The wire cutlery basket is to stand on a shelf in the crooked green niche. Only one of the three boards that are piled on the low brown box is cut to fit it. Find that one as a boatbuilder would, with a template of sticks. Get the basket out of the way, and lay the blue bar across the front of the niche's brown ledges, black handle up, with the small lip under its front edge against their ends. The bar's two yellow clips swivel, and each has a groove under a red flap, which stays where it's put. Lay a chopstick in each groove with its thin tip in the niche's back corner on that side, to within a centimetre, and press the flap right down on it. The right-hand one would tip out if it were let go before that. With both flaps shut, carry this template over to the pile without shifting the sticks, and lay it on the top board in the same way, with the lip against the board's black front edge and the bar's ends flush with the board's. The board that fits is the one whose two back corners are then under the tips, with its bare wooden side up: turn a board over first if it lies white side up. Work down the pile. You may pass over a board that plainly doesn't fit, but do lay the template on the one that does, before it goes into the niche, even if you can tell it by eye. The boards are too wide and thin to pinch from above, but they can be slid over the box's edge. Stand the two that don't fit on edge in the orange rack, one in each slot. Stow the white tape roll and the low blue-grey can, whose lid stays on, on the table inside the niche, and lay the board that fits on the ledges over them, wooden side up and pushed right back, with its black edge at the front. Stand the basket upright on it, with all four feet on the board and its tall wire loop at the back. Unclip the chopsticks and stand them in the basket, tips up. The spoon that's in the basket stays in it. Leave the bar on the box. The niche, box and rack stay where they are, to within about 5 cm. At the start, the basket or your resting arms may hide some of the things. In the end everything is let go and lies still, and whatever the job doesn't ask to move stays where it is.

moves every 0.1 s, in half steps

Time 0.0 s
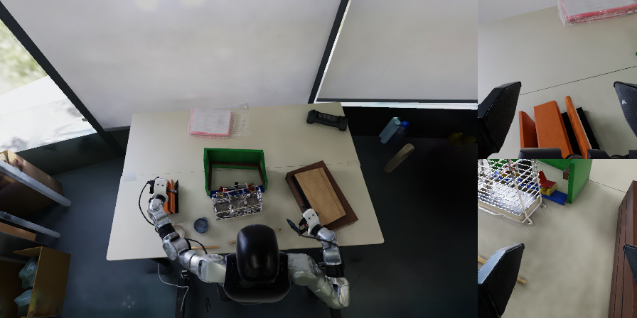C561 R553769335444543571579501561082e579752258 L416767376509534594598514485082e439749295

R525492517500504500460 L521488493499510496467
R550484533500508500460 L543474485499518490467
R566480542500512500460 L557462482499524485481
R570482541497514499460 L562454482501524485469
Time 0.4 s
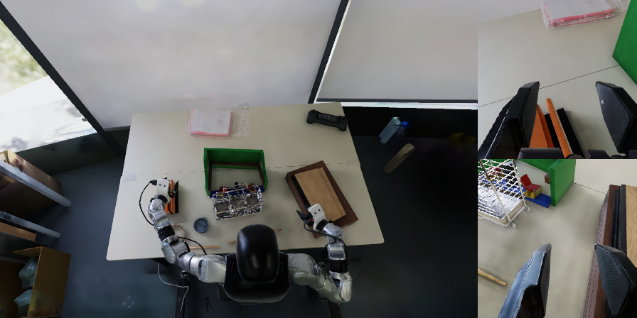C561 R560766340448543574581500558026e581751262 L423763373520534592596509475043e438750292

R572486542496514499465 L561456480499524485472
R571486543496514499483 L560458478498524484485
R572492542493514498500 L561460476497520486500
R576498541488516496500 L562462471495516491500
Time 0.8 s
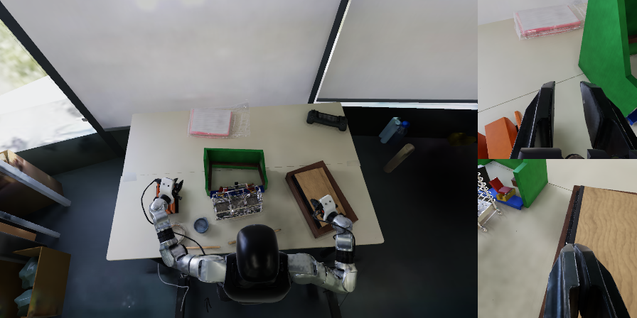C561 R572764348454546576585500552000e585748270 L434757370535534587593501462022e436749290

R575504539485516495500 L561462470494514494500
R577512538483518493500 L561464468491508499500
R577516538482518492500 L561468463488504502500
R579518537480518490500 L562472459485502505500
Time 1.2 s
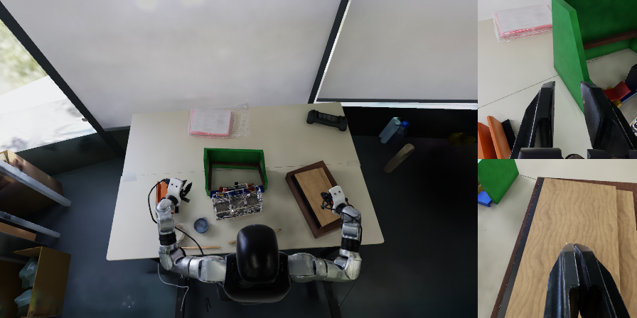C561 R584765356462554575590501544000e588743279 L445751364540539583590500457022e435749287

R579520536478520491500 L562480461489504506500
R580522535477520489500 L565490462492506503500
R582522532477520489500 L564492466496508501500
R557518518484514491500 L570500471499514498500
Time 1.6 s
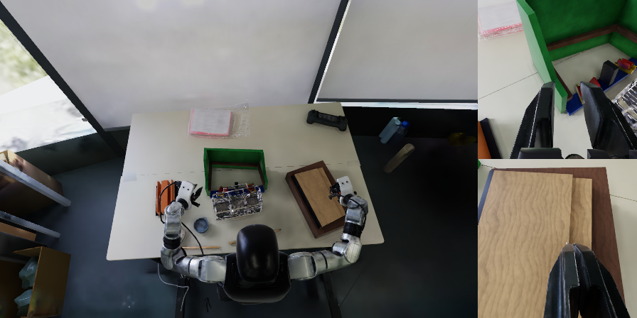C561 R596768363472564571594502535000e588738290 L457749358543543579588500453022e436750287

R534514501490508495500 L570506475502518495500
R513504495 L563508480504518494500
R507492502 L538508487501512497500
R506488504 L531508491501510497500
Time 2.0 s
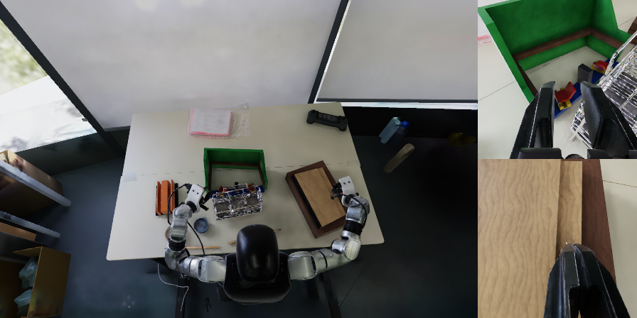C561 R598771362474567569594503533000e587738292 L467749355551540576583500444022e438753288

R504488505 L529510492502510495500
R506488504 L531508493502512495500e502508489
R504488505 L527506492502510495500e500504489
R506488504 L523506494502508495500
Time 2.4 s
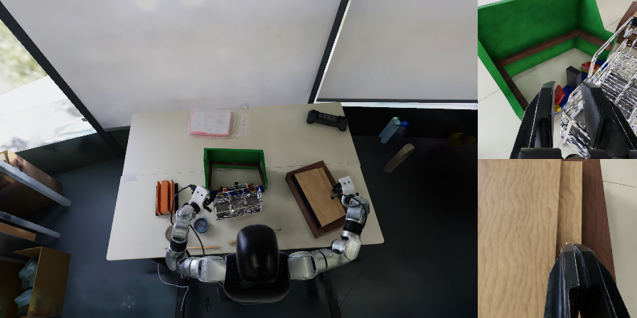C561 R598771362474567569594503533000e587738292 L472750354557538573579500439022e439754287

R506488504 L518506496502506495500
R504488505 L518504496501506496500
R504488505 L516506496501506496500
R504488505 L516506496501506496500
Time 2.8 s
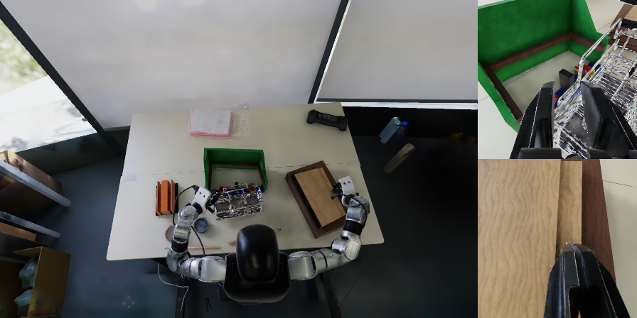C561 R598771362474567569594503533000e587738292 L475750353560536572577499436022e439755286

R504488505 L512504498
R504488505 L504504499
R504488505 L498504501
R503492503 L498504501
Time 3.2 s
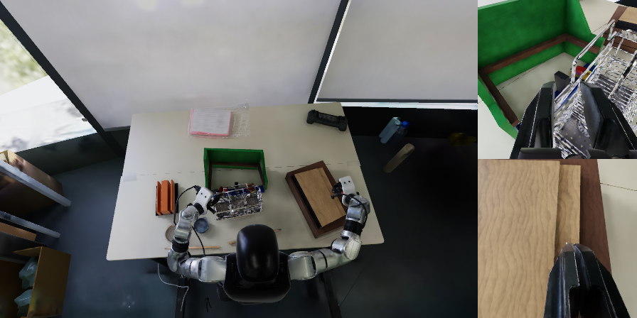C561 R599770363474567570594502533000e587737292 L476750353562535571575499434022e440756286

R503496501 L498504501
R503496501 L496504501
R503496501 L496504501
R502496499 L496504501
L496504501
L496504501
L496504501
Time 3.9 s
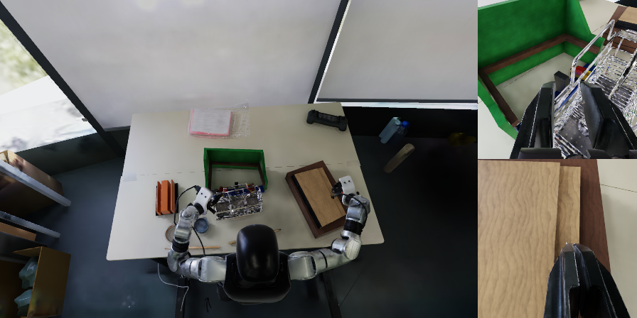C561 R599769363475567570594501533000e587737292 L476751353562535571576499434022e440756286

L496504501
L496504501
hold
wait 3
R498512501502500499500 L506504506498494501500
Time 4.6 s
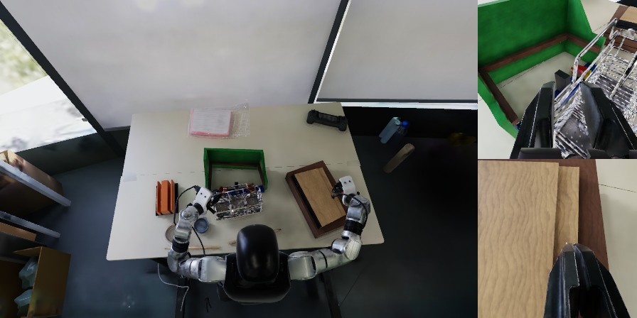C561 R599769362475567570595501533000e587738292 L476751353561535571576498435022e440756286

R496524501504500501500 L514508514497488503500
R493532505507498502500 L523512517495486504500
R493532505510498503500 L525514517493488505500
R497520503507500502500 L525516517493488505500
